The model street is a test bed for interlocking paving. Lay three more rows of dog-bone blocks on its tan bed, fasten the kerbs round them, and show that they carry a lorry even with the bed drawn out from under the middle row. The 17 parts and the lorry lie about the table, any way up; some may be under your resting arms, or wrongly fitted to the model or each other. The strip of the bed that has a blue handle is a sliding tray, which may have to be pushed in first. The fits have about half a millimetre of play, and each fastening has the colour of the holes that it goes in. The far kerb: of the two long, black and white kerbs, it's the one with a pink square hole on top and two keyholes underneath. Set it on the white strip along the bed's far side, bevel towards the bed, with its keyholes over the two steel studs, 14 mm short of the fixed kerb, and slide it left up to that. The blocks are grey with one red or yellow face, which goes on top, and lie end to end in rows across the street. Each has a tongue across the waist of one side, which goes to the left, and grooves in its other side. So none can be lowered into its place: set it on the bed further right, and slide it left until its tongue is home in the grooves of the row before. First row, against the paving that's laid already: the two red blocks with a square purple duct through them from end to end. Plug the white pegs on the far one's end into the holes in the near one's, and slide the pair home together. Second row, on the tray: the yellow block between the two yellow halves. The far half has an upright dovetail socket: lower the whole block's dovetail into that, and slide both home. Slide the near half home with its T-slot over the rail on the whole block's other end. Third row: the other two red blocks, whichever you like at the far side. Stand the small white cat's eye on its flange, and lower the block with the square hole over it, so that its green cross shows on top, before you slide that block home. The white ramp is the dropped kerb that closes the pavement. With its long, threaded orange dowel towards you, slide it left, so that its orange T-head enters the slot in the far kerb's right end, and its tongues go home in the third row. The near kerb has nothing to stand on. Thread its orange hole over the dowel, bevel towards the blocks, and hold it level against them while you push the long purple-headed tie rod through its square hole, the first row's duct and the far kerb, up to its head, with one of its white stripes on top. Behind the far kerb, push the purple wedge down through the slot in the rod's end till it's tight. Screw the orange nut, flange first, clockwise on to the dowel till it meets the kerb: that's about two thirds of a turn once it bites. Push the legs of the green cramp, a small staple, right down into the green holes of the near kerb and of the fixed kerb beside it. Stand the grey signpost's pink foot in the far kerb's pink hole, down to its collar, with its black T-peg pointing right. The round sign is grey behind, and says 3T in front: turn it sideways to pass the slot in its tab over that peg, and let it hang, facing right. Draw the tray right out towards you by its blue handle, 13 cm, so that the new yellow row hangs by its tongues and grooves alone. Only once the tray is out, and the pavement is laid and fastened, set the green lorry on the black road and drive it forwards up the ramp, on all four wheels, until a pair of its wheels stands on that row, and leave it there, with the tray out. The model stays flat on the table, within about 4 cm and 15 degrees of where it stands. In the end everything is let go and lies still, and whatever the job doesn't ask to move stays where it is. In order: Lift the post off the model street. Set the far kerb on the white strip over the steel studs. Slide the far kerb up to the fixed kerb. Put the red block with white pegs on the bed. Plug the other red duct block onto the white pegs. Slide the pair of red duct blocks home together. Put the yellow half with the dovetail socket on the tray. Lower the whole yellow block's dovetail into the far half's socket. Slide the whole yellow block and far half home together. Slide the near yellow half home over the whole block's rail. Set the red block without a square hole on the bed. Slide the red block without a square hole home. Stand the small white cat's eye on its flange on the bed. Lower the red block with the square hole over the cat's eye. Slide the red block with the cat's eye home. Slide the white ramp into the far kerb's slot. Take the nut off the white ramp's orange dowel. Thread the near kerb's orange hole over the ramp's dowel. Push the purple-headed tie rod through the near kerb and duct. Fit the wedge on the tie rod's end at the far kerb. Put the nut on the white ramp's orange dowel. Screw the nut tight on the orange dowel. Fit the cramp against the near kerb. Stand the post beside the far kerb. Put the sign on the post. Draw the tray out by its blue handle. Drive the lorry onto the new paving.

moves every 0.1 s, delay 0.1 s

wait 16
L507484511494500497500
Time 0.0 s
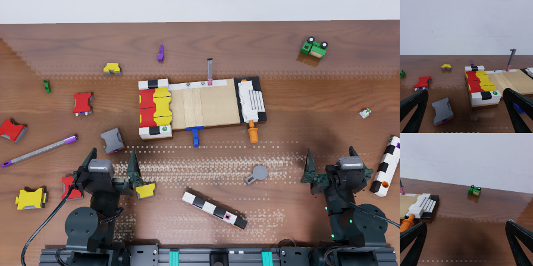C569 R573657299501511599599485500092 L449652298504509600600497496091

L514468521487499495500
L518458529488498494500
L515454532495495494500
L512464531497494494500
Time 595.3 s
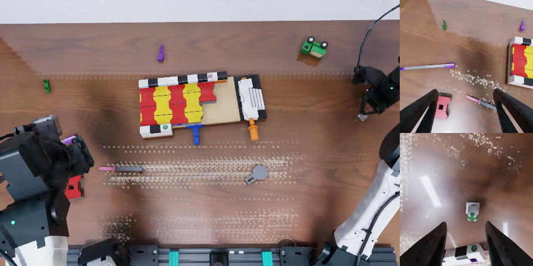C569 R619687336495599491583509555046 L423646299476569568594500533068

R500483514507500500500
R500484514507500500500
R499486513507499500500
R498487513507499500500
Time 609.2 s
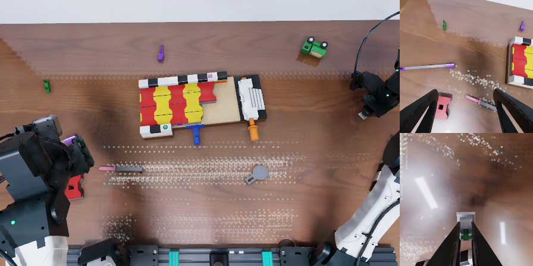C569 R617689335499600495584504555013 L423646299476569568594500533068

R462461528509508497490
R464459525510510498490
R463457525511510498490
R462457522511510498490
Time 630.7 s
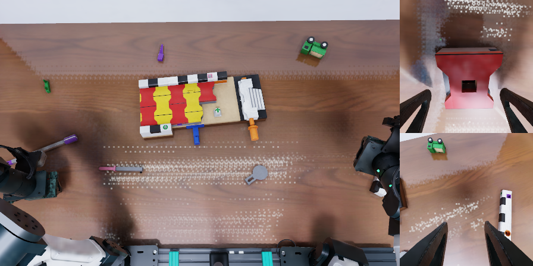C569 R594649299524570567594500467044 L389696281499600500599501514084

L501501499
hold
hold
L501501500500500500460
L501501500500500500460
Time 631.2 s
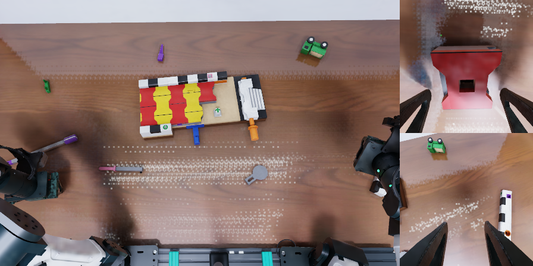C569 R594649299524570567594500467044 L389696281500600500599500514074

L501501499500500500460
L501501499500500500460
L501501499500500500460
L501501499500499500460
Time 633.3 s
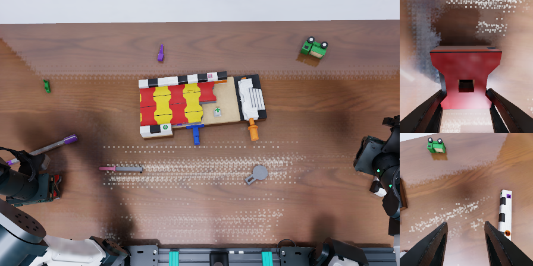C569 R594649299524570567594500467044 L392693278505600496599495514052

L500452550506500507490
L508462550506500506490
L513469546505498504490
L517473544504498502490
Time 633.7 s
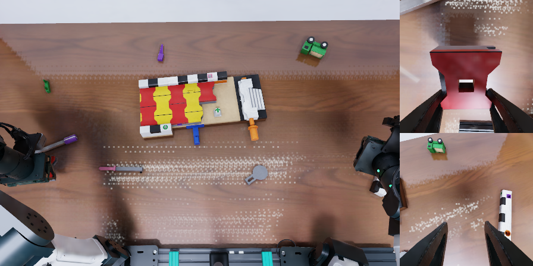C569 R594649299524570567594500467044 L394682290501600498599500511052

L520475543503497502490
L522477542503497501490
L525477540503497501490
L526477539503497501490
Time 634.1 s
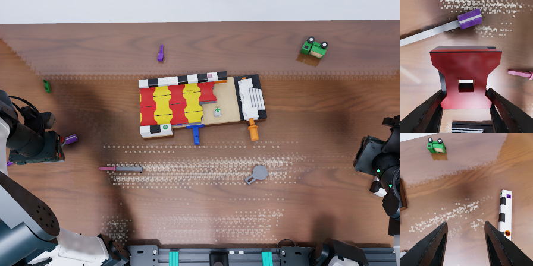C569 R594649299524570567594500467044 L401676302499600498599501511052

L528478538503497500490
L531478536503497500490
L533478535503497500490
L535478533503497500490
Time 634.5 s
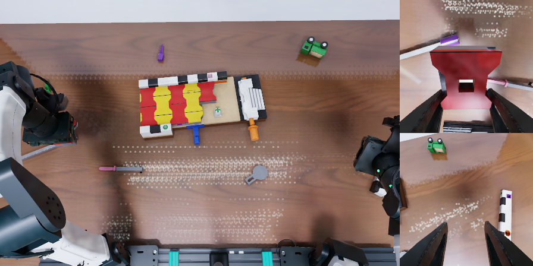C569 R594649299524570567594500467044 L410671312499600498599501511052

L537479531504497500490
L540480528503497499490
L541480526503498499490
L543483525503498499490
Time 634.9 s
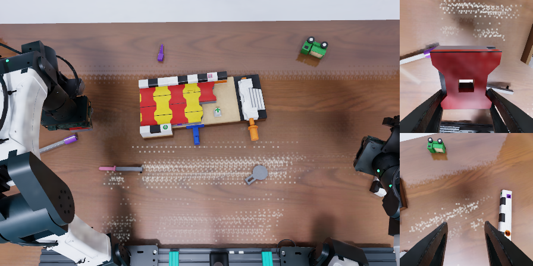C569 R594649299524570567594500467044 L422667319498600498599502510052

L544485523503497499490
L543486520503497499490
L544488519503497499490
L545489518502497499490
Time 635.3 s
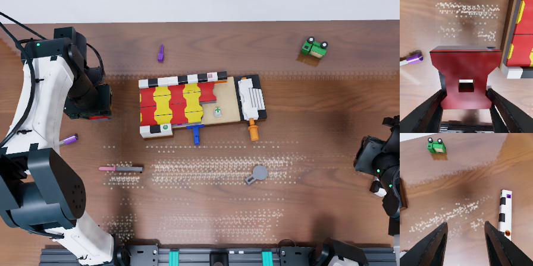C569 R594649299524570567594500467044 L435664325498600499599502510052

L543491516502498499490
L543493514502497499490
L544495512502497498490
L541495511502498498490
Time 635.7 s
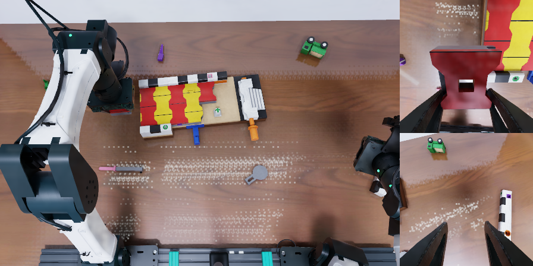C569 R594649299524570567594500467044 L448664329498600499599502510052

L544496509502498498490
L546496507502498499490
L543496506502498499490
L544497504502498499490
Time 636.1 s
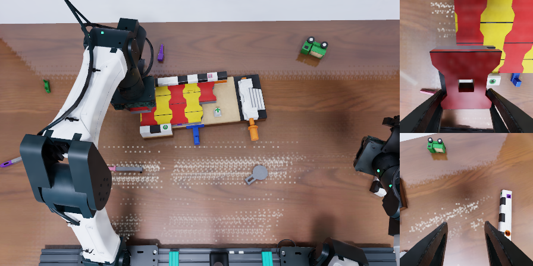C569 R594649299524570567594500467044 L460666330498600499600502510052

L545497503502497498490
L542496502502498498490
L544496500502498498490
L545497498502498499490
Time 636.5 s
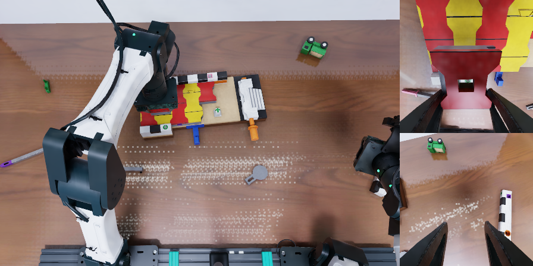C569 R594649299524570567594500467044 L473668330498600498600502510052

L543497498502498499490
L545498496502498499490
L545498495502498498490
L542497495503498498490
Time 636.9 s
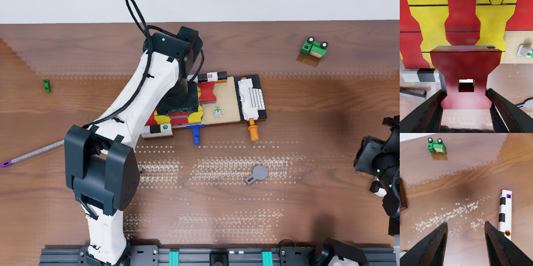C569 R594649299524570567594500467044 L485670328498600498600502509052

L543497493503498498490
L545497491503498498490
L542498492502498498490
L540499491502498498490
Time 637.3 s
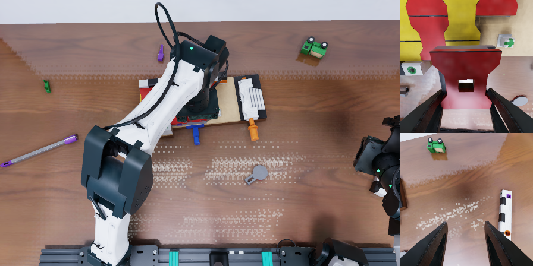C569 R594649299524570567594500467044 L497671324498600498600503509052

L535500492502498498490
L532499493502498498490
L529498494502499498490
L523496497503499497490
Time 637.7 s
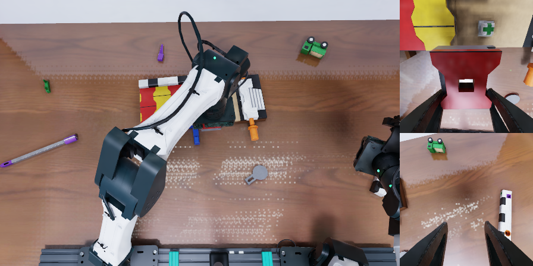C569 R594649299524570567594500467044 L505674320497600498599503510052

L517499499503499497490
L513501500502499498490
L510504497
L509506495
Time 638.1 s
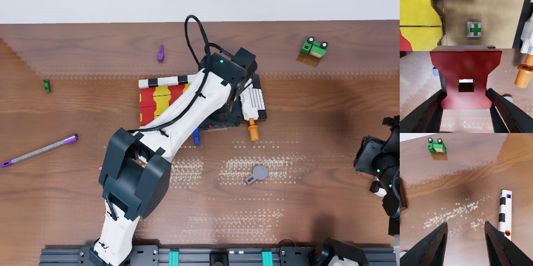C569 R594649299524570567594500467044 L509674320499600500599501511052

L509509494
L509510493
L508508493
L507505494
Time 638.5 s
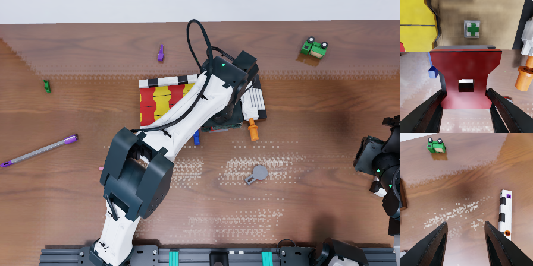C569 R594649299524570567594500467044 L510677320499600501599501511052

L507502495
L507501496
L507501496
L507501496
L507501496
L507500496
L506500497
L505499498
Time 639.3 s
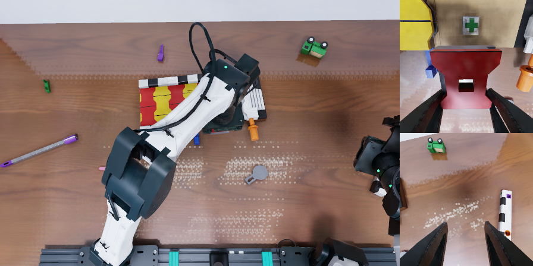C569 R594649299524570567594500467044 L511678319499600500599501511052

L504499498
L504499498
L505499498
L504499498
L504499498
L504499498
L504499498
L504499498
L504499498
L503499499
L502499500
hold
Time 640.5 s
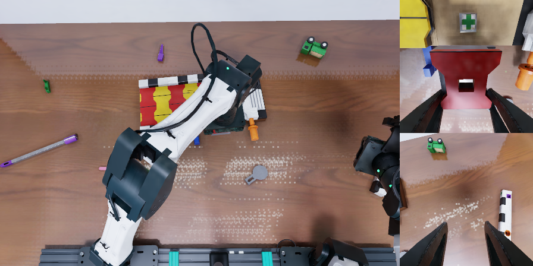C569 R594649299524570567594500467044 L511678319499600500599501511052

hold
L501498501
L501498501
L501498501
L501498501
L501498501
L501498501
L500499508
L498500515
L497501520
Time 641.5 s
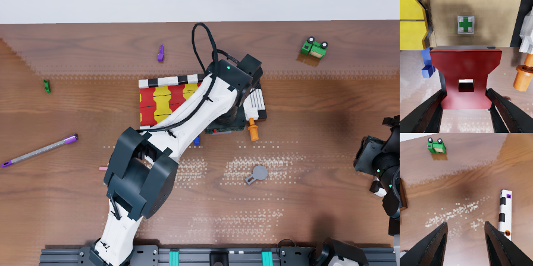C569 R594649299524570567594500467044 L512678320500600500599500511052

L494502521
L492502517
L492501516
L493500514
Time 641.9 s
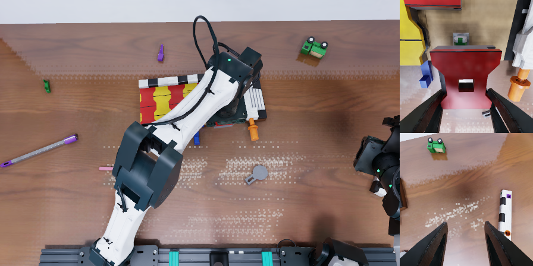C569 R594649299524570567594500467044 L513679325500600500599500511052

L493501515
L492502514
L492503513
L492502511
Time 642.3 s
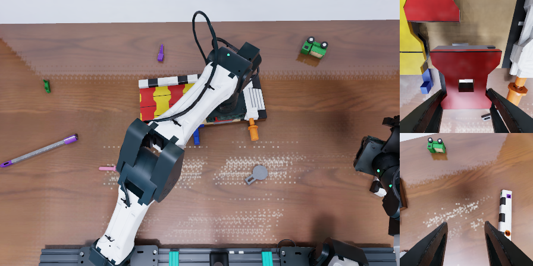C569 R594649299524570567594500467044 L513679328500600500599500511052

L492502510
L492502511
L492502510
L492501508
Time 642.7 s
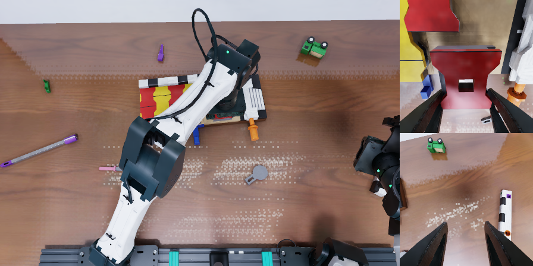C569 R594649299524570567594500467044 L513680330500600500599500511052

L492500505
L493499505
L493500504
L493500504
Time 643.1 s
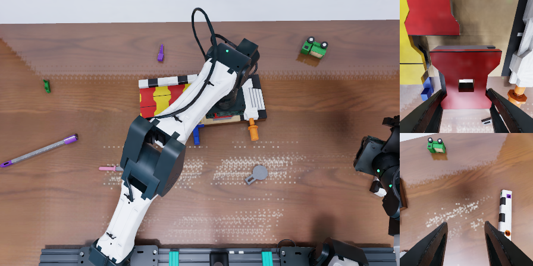C569 R594649299524570567594500467044 L513680331500600500599500511052

L493500504
L492500504
L492500504
L493500504
L493500504
L493500504
L493500504
L493500504
L490500505
L488500506
L491500504
L495500502
L497501500
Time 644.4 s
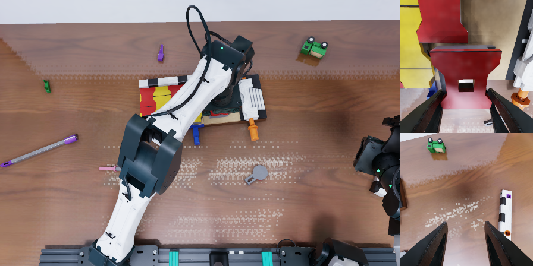C569 R594649299524570567594500467044 L510680333500600500599500511052

L498501500
L500501498
L503500497
L504500496
L504500496
L503500497
L503500497
L503500497
L503500497
L503500497
L503500497
L503500498
L502500498
hold
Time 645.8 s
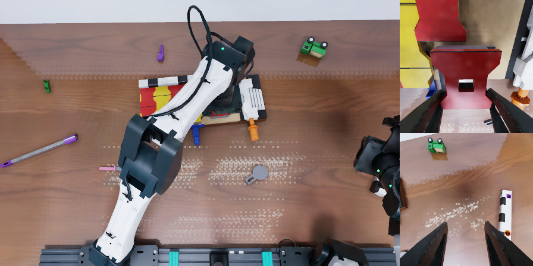C569 R594649299524570567594500467044 L511680332500600500599500511052

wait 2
L500501500
L500502500
L499503500
L499504499
L498504498
L498504498
L498504498
L498504498
L498504498
L498504498
L498504498
L498504498
L498504498
L498504498
L498504498
L498504498
L498504498
L498504499500501500490
L499502500
hold
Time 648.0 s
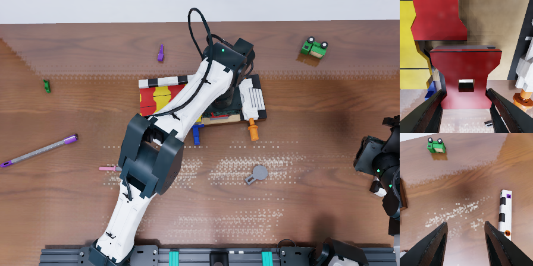C569 R594649299524570567594500467044 L511682332499600500599501511052

L500498501
L500498501
L500498501
L500498501
L500498501
L500498501
L500498501
L500498501
L500498501
L500498501
L500498501
L500498501
L499500500
L499502500
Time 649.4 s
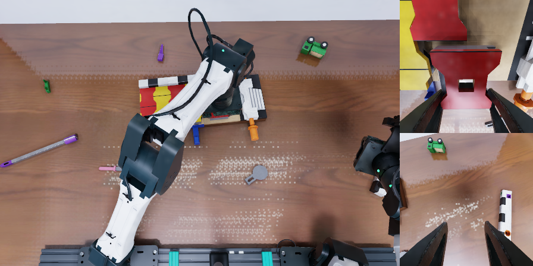C569 R594649299524570567594500467044 L511682332499600500599501510052

L499504498499500501490
L498503498
L498505498498499501490
L498506498
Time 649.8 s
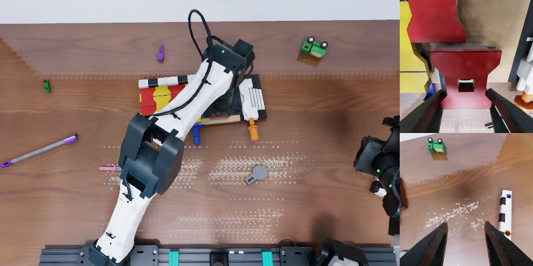C569 R594649299524570567594500467044 L511683332499600500599501510052

L498506498
L498506498
L499506497
L499506497
L499506497
L498506498
L498506498
L498506498
L499506497
L499506497
L499506498
L499506498
L499505498
L499505498
L499506498
L499506498
L499505498
L499505498
L499506498
L498507497497500502490
L498508496497500502490
L498508497497500502490
L499507498
L499505498
L499504499
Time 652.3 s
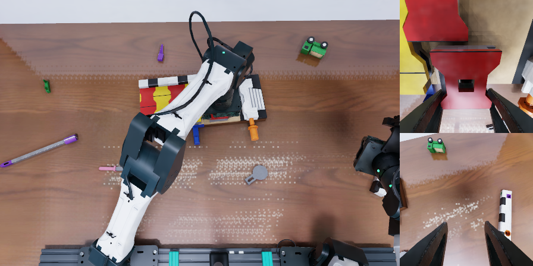C569 R594649299524570567594500467044 L510685332498600498599502510052

L499503499
L499503499
L499503499
L499503499
L499503499
L500503499
hold
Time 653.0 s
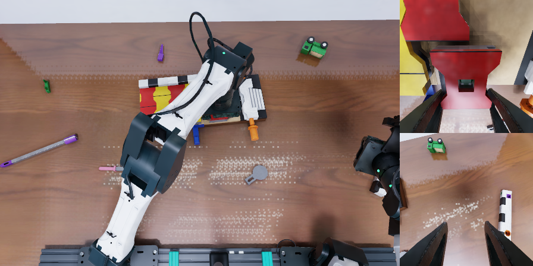C569 R594649299524570567594500467044 L510685331498600497599502510052

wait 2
L500498501
L500498501
L501498501
L501498501
L501498501
L501498501
L502501502502500499490
L502504503
L501505501502500499490
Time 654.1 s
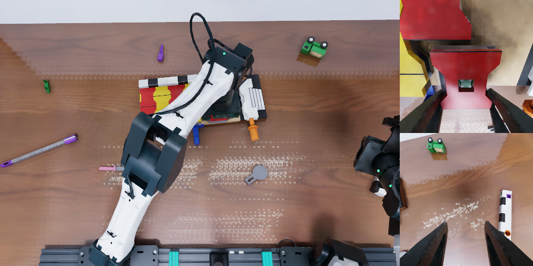C569 R594649299524570567594500467044 L510686331498600497599503510052

L500508500502500499490
L499508499502500499490
L499504499
L498503497
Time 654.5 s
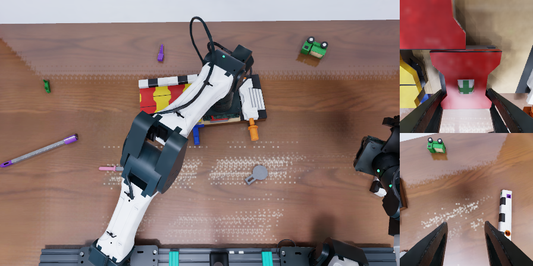C569 R594649299524570567594500467044 L511688332499600500599501510052

L498502497
L498503497
L498502497
L498502497
L498502497
L498502497
L498502497
L498502497
L498502497
L498502497
L498502497
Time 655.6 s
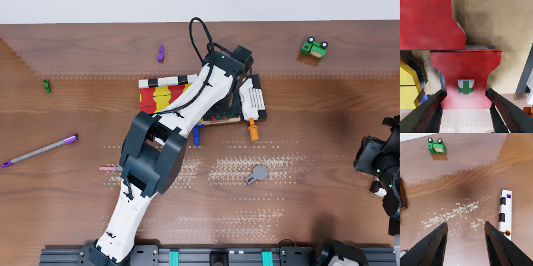C569 R594649299524570567594500467044 L511688332500600500599500510052

L498502497
L498502497
L498502497
L498502498
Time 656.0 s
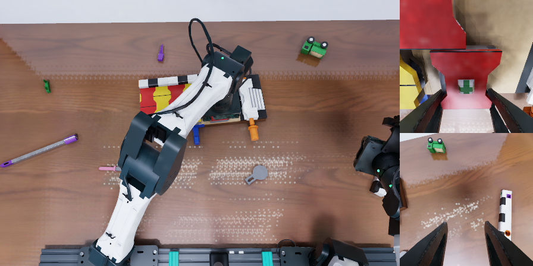C569 R594649299524570567594500467044 L511688332500600501599500510052

L499502498
R493499508497493499500 L499502498500500501516
R486498516493486497500 L499502498500500501517
R482495522492481495500 L498487499499500501514
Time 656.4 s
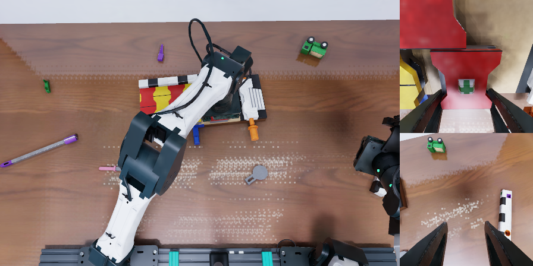C569 R593650299523571566595499469044 L510689332500600500599500510060

R481494524493478494500 L500467503
R484494518495481495500 L503463508503499498500
R483493518496481495500 L505458515506499496500
R480493520496480495500 L501454512505499497500
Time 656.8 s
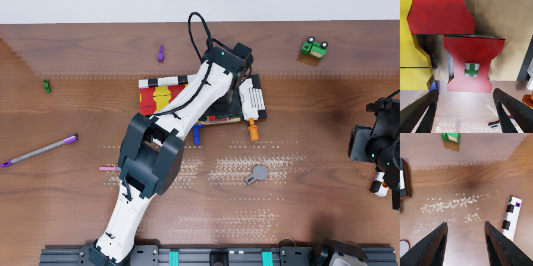C569 R589650306514577562599493486044 L509683330497600497599503510067

R482495518496482496500 L502457512506500496500
R482496517496482497500 L491464517508499495500
R482496517497482497500 L478467517508498495500
R480496518497481497500 L469460518509498495500
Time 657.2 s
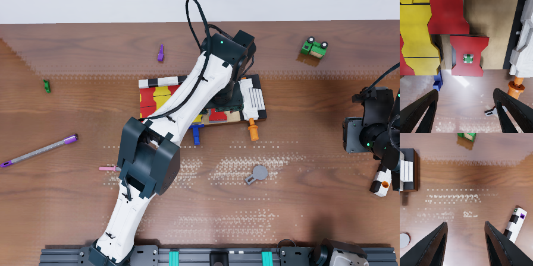C569 R585650311507581558599490503044 L509674331499600499599501510067

R478498517497481497471 L464453516512498494500
R478499518497480496471 L464452514514499494500
R478499518497480496486 L462455511513499495500
R478500518496480497500 L460459508512499496500
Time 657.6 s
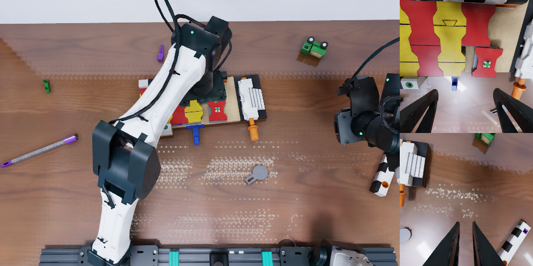C569 R580651316500584555597488520016 L498665335503600506599496514067

R477500517497480497500 L459462507512499497500
R476501517497480497500 L459463504513499497500
R475502516497480498500 L459463502513499498500
R475503517497481498500 L458463499513499499500
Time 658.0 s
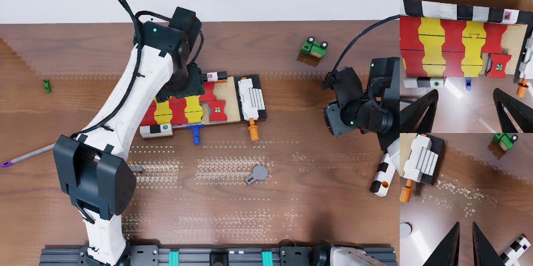C569 R574652321493587549592486537016 L485658336506599515598492516067

R475503516497480498500 L458464498514499499500
R474504515498480498500 L457467495514499500500
R474504515498480499500 L456468492514498501500
R473505514497480499500 L456470491514498501500
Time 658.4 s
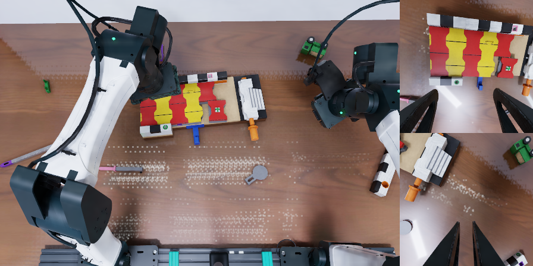C569 R568655326487589543584486553016 L472651333507596526598488518067

R473506514497480499500 L457472489514498502500
R472508514498480499500 L457474486514498503500
R471508513498480499500 L458475484514498504500
R471509512498479499500 L458477481514498505500
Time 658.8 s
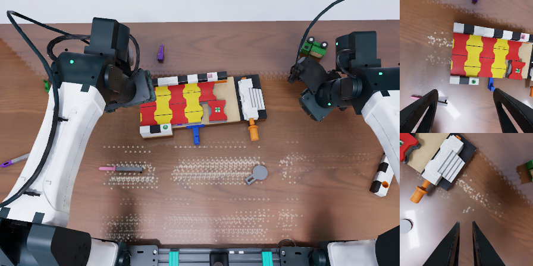C569 R561658331482591537573487567016 L459646328505593537597487520067

R470510511498479500500 L459480480514498506500
R470510510498480500500 L460482478514497506500
R470512509497480500500 L461485476513497507500
R469512509497480501500 L462487474513497508500
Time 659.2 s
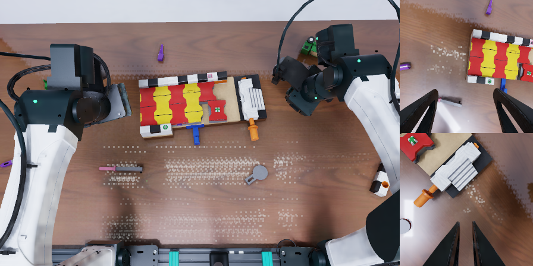C569 R554661334477593530560489579016 L446643321500587548597488523067

R469513509498480501500 L463489474513497508500
R468514507498479501500 L465492472513496510500
R468514506498479501500 L467495471513496511500
R468515505497479501500 L468497470512496511500
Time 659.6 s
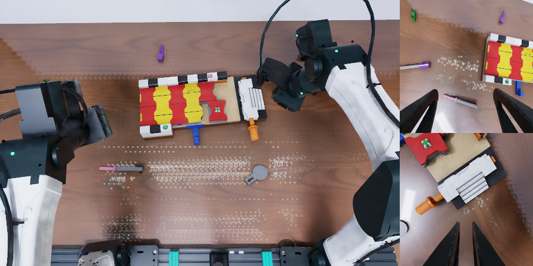C569 R546666337474594522545492589016 L435643311491580559596491526067

R465518505497478502500 L468502471511495512500
R461521504497476502500 L471507472510495512500
R468517502498480502500 L479505480507497510500
R468518500497480502500 L487498490504498507500
